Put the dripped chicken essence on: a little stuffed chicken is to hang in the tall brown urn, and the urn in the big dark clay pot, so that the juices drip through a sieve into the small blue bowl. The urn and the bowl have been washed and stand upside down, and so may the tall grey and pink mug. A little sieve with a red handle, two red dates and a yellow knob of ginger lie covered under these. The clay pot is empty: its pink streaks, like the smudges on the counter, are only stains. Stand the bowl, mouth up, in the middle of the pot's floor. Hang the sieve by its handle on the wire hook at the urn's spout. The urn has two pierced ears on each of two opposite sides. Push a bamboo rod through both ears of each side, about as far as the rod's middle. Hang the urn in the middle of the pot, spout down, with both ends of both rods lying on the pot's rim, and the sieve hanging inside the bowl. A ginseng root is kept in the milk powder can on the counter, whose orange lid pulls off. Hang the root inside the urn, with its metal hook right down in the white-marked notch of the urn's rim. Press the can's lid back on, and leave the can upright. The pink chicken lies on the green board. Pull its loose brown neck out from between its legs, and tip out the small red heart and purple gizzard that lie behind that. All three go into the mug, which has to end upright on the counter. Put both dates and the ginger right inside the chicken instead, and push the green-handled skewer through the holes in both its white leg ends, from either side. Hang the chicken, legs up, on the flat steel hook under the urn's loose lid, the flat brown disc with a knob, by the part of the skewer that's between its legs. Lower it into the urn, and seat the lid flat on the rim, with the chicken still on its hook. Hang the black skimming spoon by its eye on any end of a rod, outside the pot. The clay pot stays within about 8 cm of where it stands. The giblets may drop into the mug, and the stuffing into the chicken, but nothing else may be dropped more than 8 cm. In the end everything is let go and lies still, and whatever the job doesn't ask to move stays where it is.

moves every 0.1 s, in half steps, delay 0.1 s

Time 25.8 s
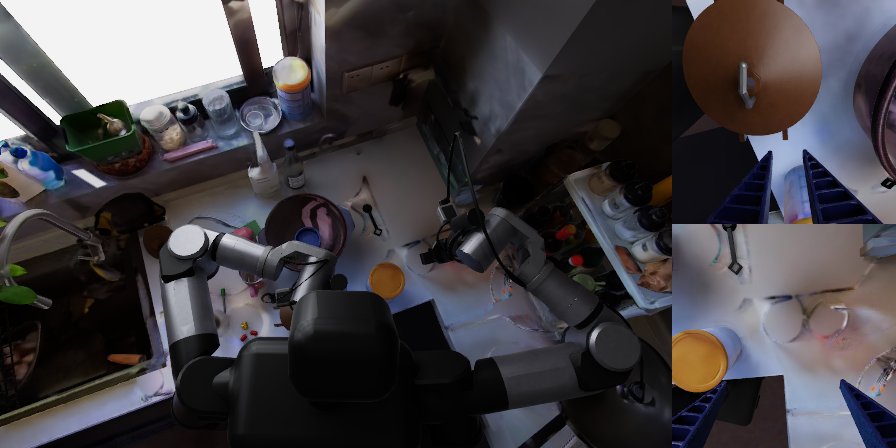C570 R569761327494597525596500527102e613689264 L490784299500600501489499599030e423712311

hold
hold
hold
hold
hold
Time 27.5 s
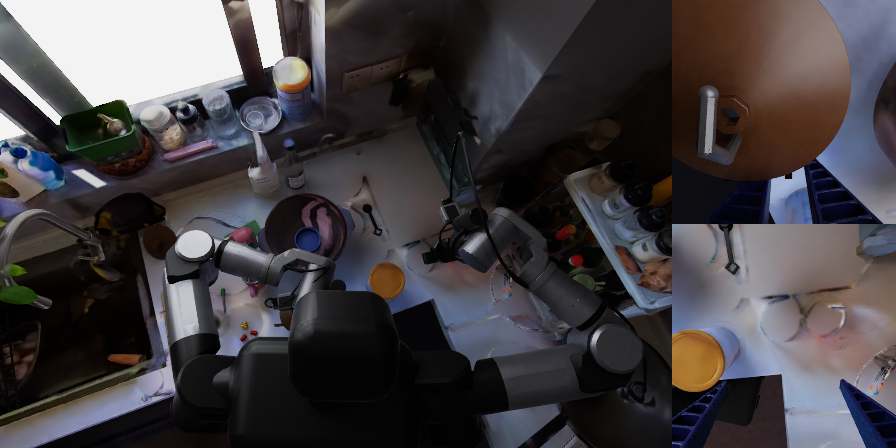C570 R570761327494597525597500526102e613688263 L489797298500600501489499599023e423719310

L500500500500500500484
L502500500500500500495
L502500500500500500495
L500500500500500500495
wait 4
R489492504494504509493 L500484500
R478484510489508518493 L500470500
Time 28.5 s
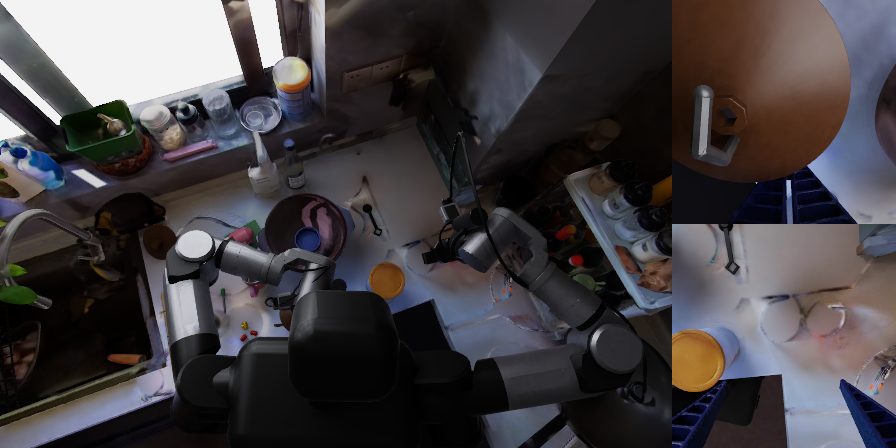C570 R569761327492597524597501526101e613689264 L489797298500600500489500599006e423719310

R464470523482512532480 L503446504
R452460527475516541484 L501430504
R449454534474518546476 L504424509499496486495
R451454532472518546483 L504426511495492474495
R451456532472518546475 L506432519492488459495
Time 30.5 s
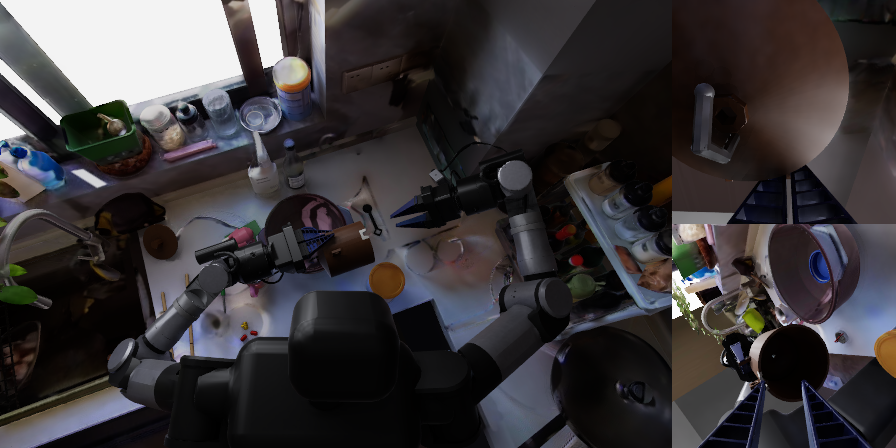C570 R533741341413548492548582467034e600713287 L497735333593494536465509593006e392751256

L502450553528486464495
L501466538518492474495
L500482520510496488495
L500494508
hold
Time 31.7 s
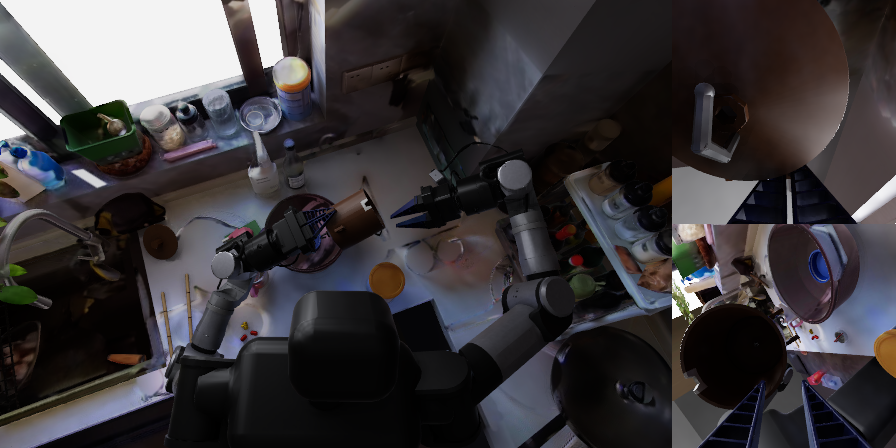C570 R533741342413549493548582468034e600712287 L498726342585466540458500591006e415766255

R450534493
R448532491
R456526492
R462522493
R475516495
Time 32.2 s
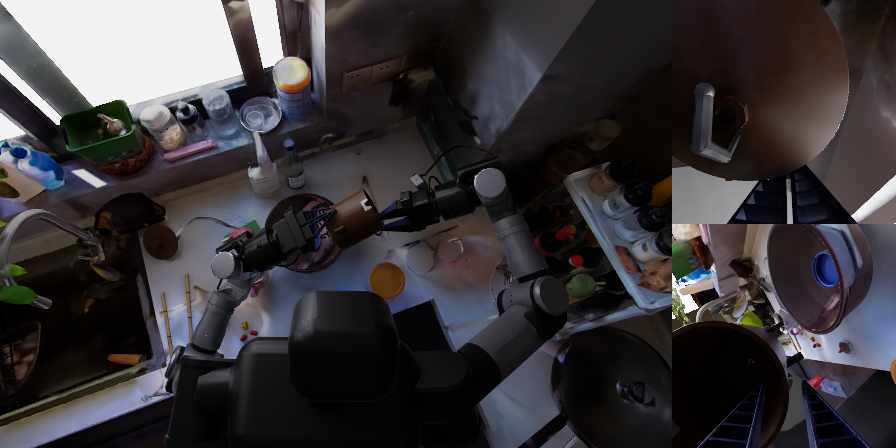C570 R522748341413549494548582469034e599715287 L498726342585466540458500591006e415766255

R483510495
R491506498500500500465
R495504497500500500465
R499502496500500500479
R500500498500500500494
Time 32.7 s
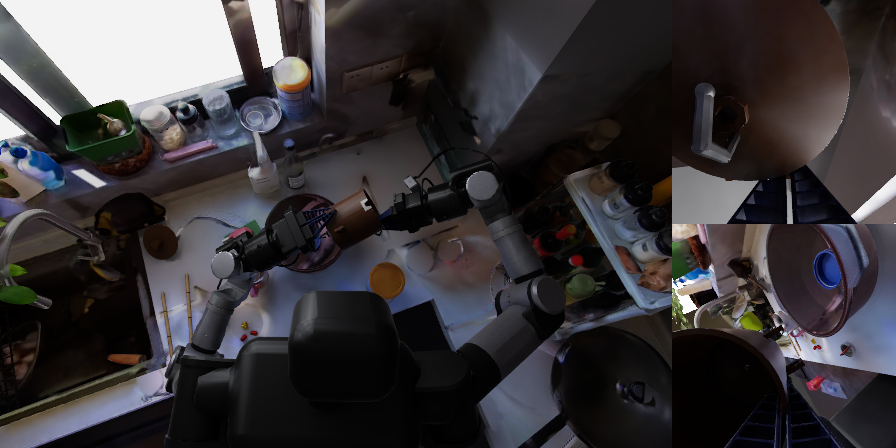C570 R519750341413549494548582469006e599716288 L498726342585466540458500591006e415766255

R500500498500500500494
R500500498500500500494
hold
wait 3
L500500500500500500523
L500500500500500500523
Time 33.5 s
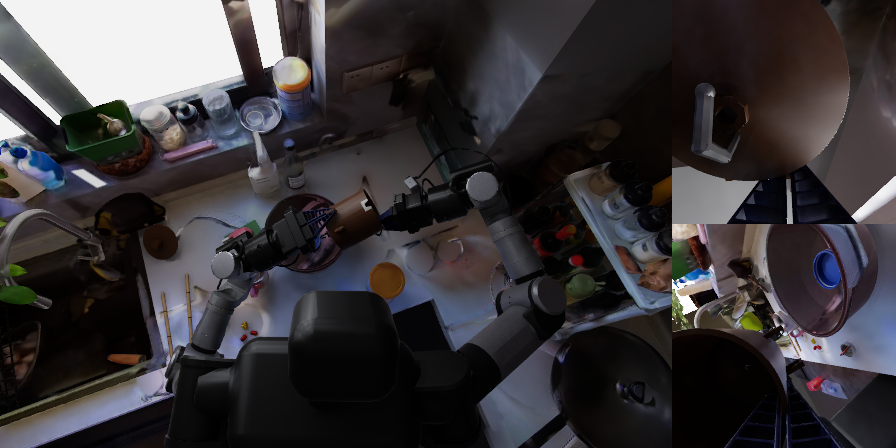C570 R519750341413549494548582469006e599717287 L498726342585466540458500591008e415766255

L500500498500500500517
hold
hold
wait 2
L473512487
L444522474
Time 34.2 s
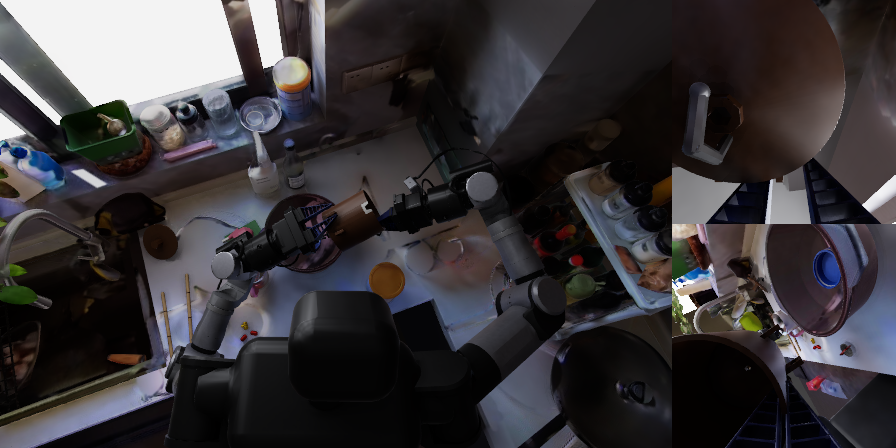C570 R519750340413549494548582469005e599717287 L497726341585466539458500591027e414765254

L438534471509494517500
L445536469518490533500
L457536467526490542507
L469538465533490547507
L477540464535492548507
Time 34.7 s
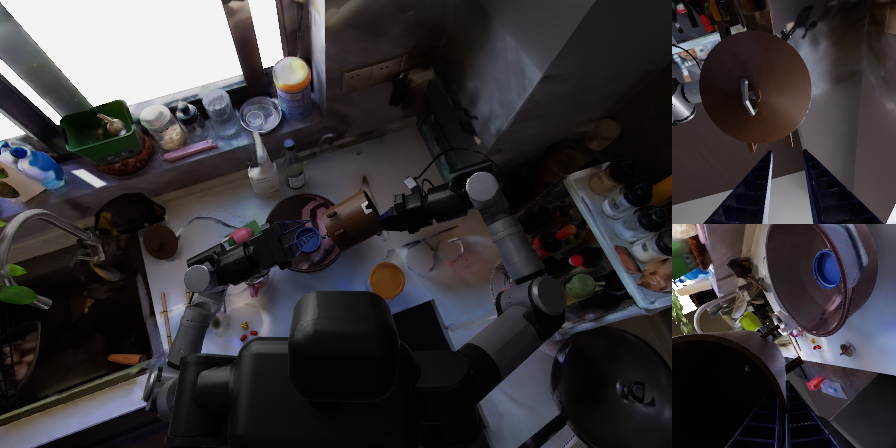C570 R519750340413549494548582469005e599717287 L484735334589481541455477586032e404762244

L479540463535494548500
L481542465535498546505
L483542464537500546500
L484542466539500546506
L485542464539502546500
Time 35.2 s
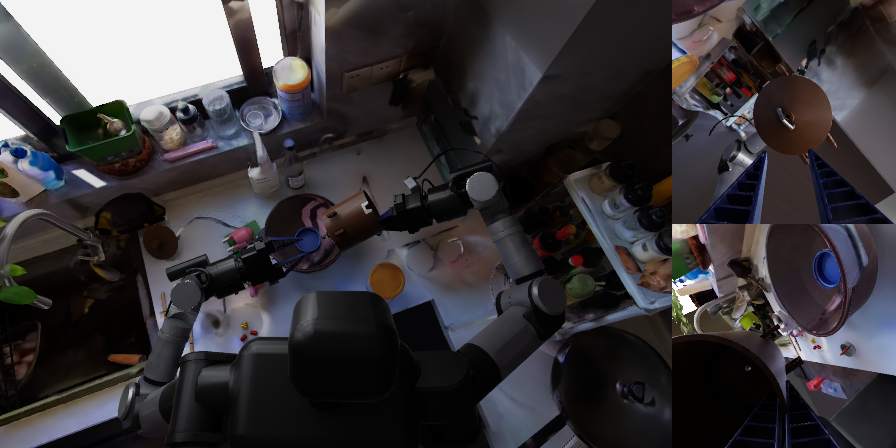C570 R519750340413549494548582469005e599717287 L479746325590506542472433569040e395755236

L485544464539506544506
L485544464539508544500
L487544466540510541505
L489544463540512541500
L489546463540514541506
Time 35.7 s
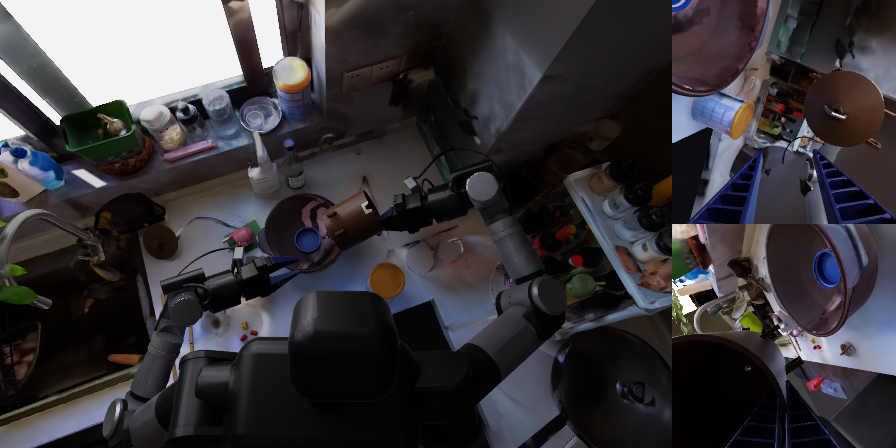C570 R519750340413549494548582469005e599717287 L475758316586526543508408539048e391750228

L489544463540516539500
L489544465540518537506
L491546465540520537500
L493548463540522537505
L493546463539524535500
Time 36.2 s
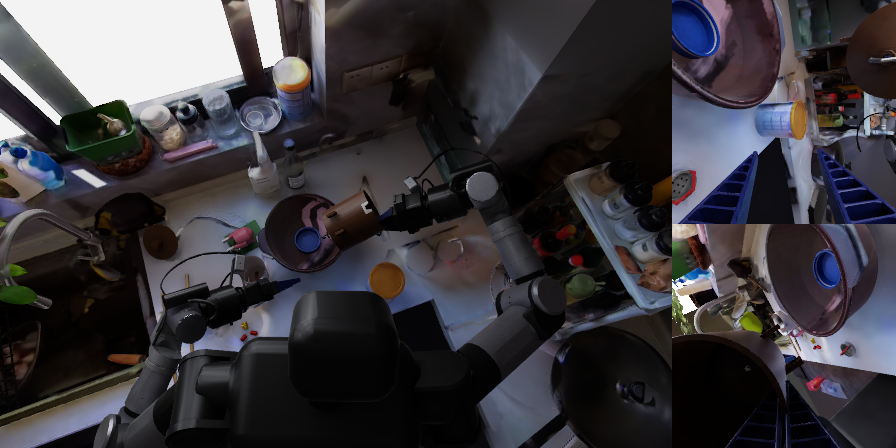C570 R519750340413549494548582469005e599717287 L472770308581540543545411499057e391746220

L493546465539524533505
L494548467541526533500
L495548464538528531505
L495548464538530530500
L498550466538532530500
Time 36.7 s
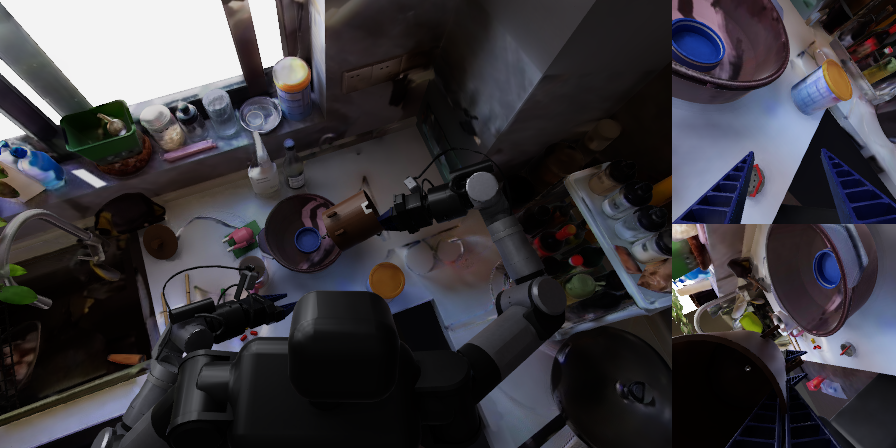C570 R519750340413549494548582469005e599717287 L470782299577549541564438455064e391741213

L496554468538532530500
L498554468537534526500
L498556468535534526500
L503556473535534526500e500500500
L508556478537538524500e494502513
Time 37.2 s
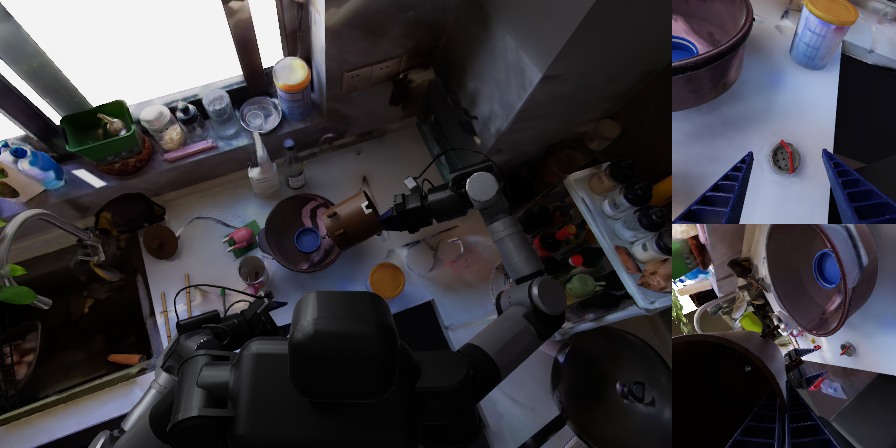C570 R519750340413549494548582469005e599717287 L470795292575555536555477419065e389738211

L508544486527530515500
L504534491518520511500
L503516495509510506500
L502506498e485492515
Le484490513
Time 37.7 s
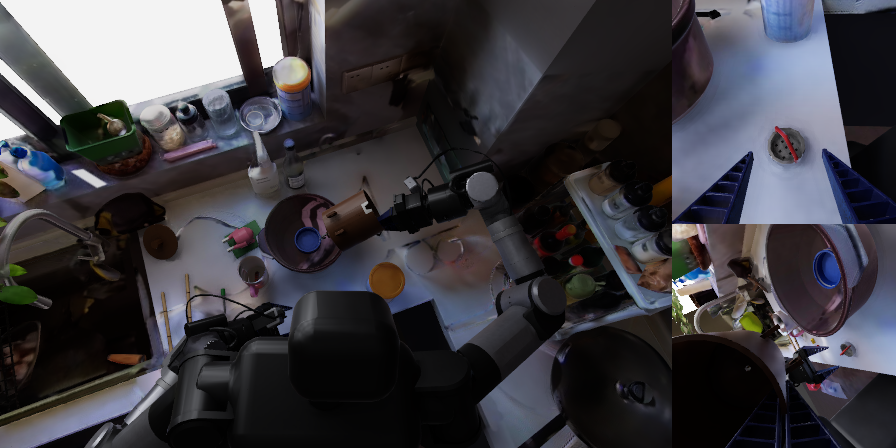C570 R519750340413549494548582469005e599717287 L471804289575557532539499408065e388739213

hold
hold
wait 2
L505514503
L511526506
L514534508e495512527
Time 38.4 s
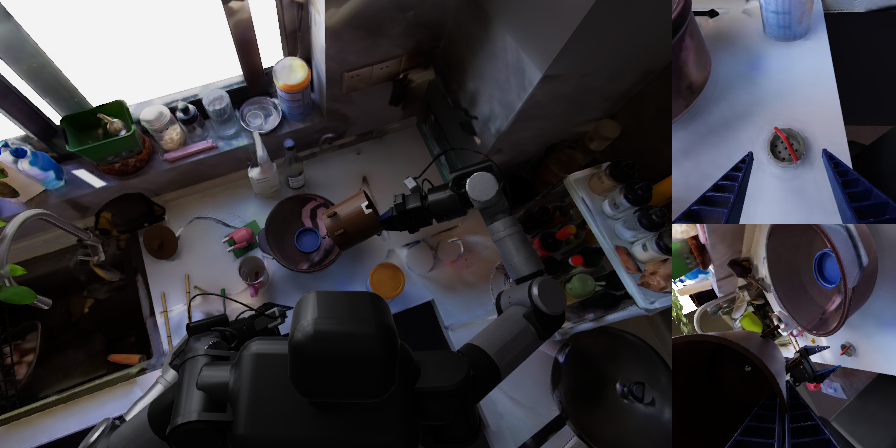C570 R519750340413549494548582469005e599717287 L472805290575558532539500408065e387739215

L516532507e488508535
L515534503
L515532503
L511522504e491504528
L507514503e482494534
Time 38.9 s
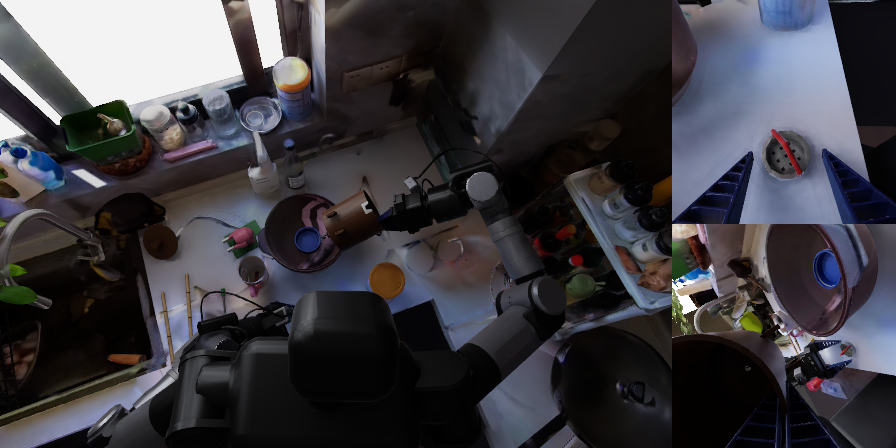C570 R519750340413549494548582469005e599717287 L476813291576557532539499408065e388743221

L502508500500500500460
L500504498500500500460
L498502498500500500462
L498504498500500500472
L500504500498500500472
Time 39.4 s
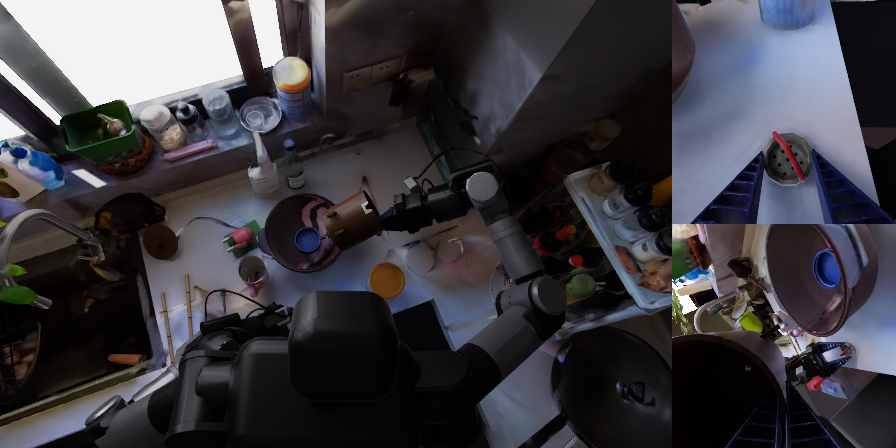C570 R519750340413549494548582469005e599717287 L476814292576557532539500408044e386743224

L498504498498500500472
L498502498
L498502498
hold
hold
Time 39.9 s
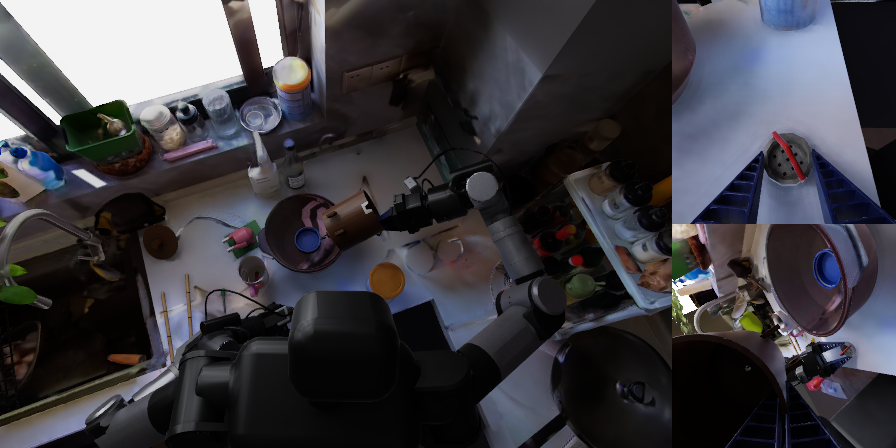C570 R519750340413549494548582469005e599716287 L477814292576557532539499408044e385743225

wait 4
R499496496510492498495
R499494492520484496495
R497486486533472494495
R497482482543464490495 Le482488524
R494480481547462489495 L500476498e477476519
R496480480547464491495 L500450498
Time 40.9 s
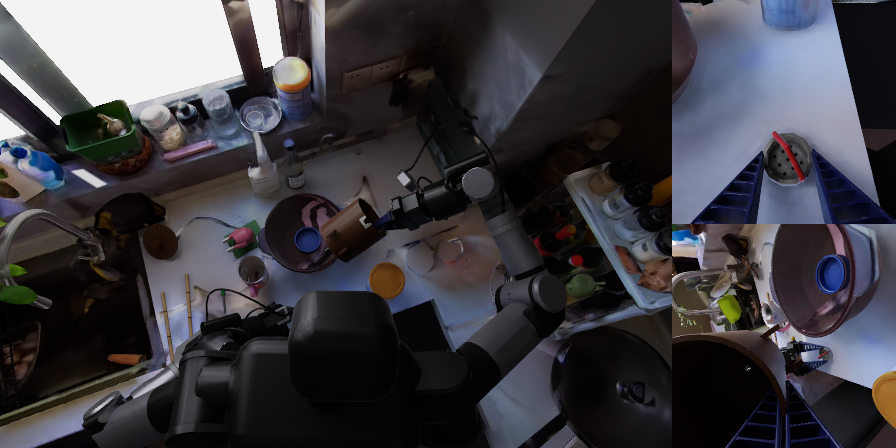C570 R518747337418556489556583503005e598714289 L476813292575557532540499408044e384741227

R498482480547464491495 L507424507504504497490
R498482480547462489495 L508418513503508495490
R498482480547462489495 L517414527502514491490
R496480480547462489495 L524412542504518489490
R498482480547462489495 L529416556506520491490
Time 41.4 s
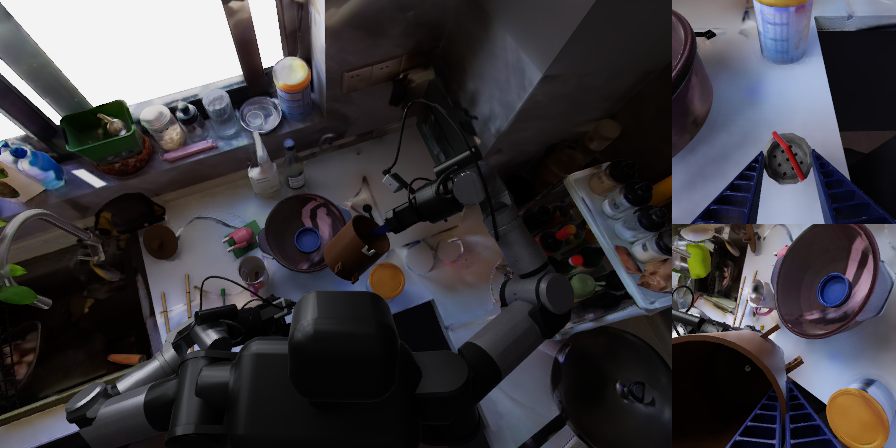C570 R518743333427568490553565555005e599709289 L478796294580555526533497406044e378735233

R498482480547462491495e505494495 L533422557506520491490
R498482480547464491495e507496493 L536426560506518489490
R496482480547464491495 L538430562506518489490
R498482480549462489495 L545434565506518489490
R497482482547462489495 L549436564504518491490
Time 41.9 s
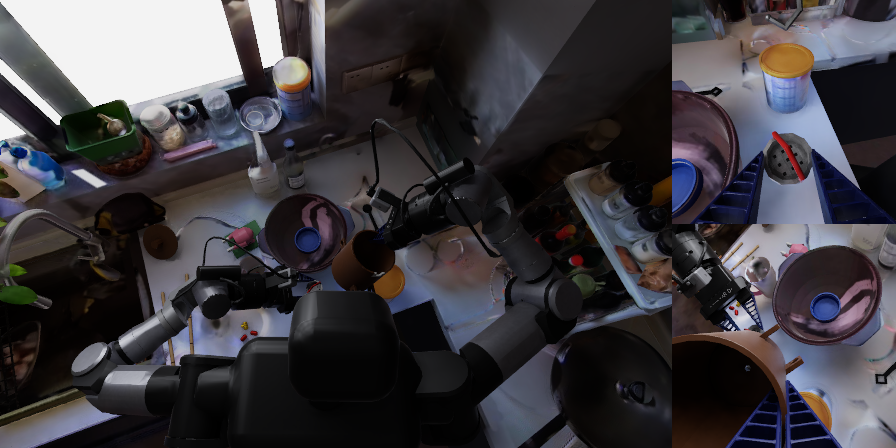C570 R518739327436577498531529591005e601706288 L487778308588547513516497401044e379736254

R495486487537472493495 L559444556504520489490
R496490491526482495495 L568450550504520489490
R499496496512492498495 L558468536502514491490
L545476524503510493490
L524490510502506498490
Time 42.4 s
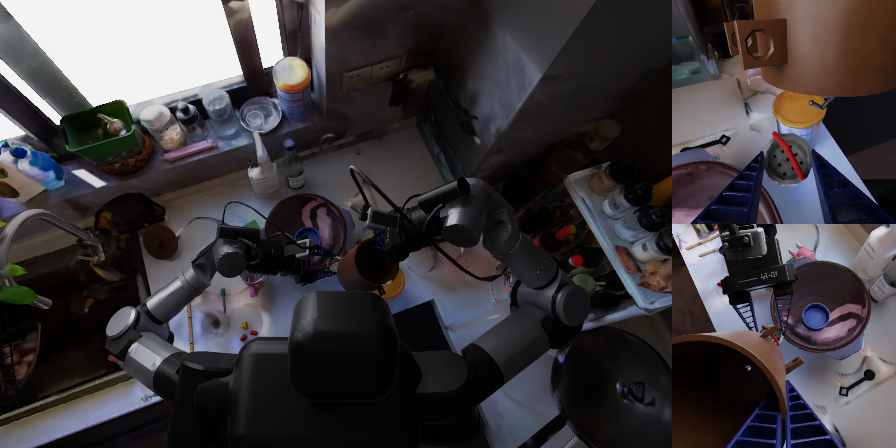C570 R517736325440580504514505599005e602704286 L501767320592539500501499400044e389742273

L509492502e513510504
Le507510497
L502494500
L504494499
L504494499
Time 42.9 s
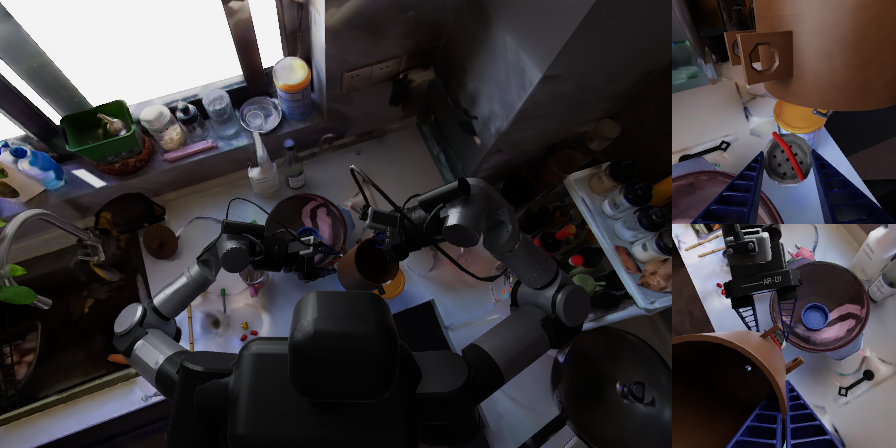C570 R517736325440580505514505599005e603704286 L502766321592539499499500400044e392743275

L502496500
hold
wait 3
L516500497500500498490
L530502496
L531502490
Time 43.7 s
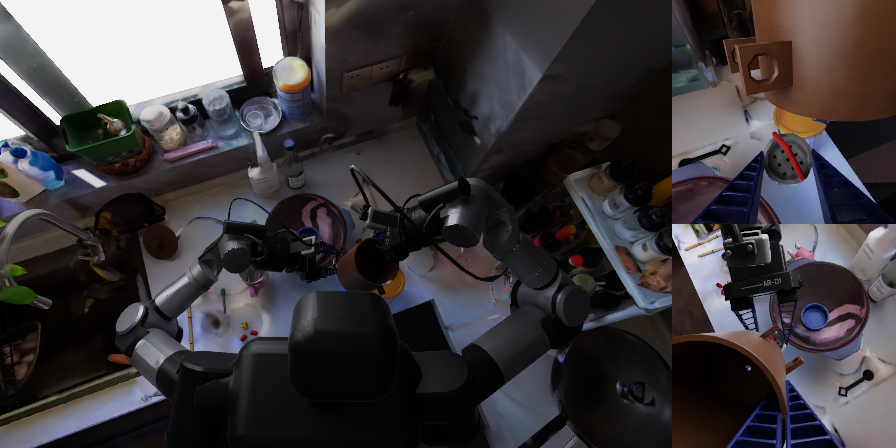C570 R517736325440580505514505599005e603704286 L504766321592538499499500400044e393744276

L522502488
L515502485
L513500483
L511498482
L509496482
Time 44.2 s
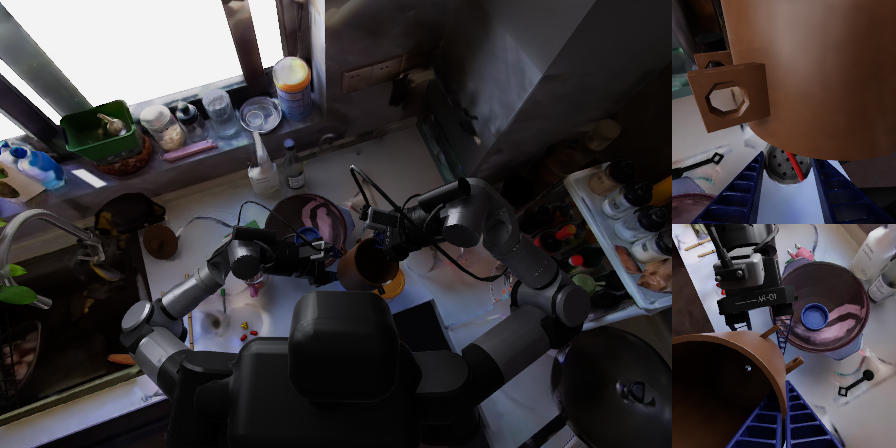C570 R517736325440580505514505599005e603704286 L509766318592538499499500400044e395745276

L507496484
L507498484e502510491
L505502483e504510489
L505502483
L505508485
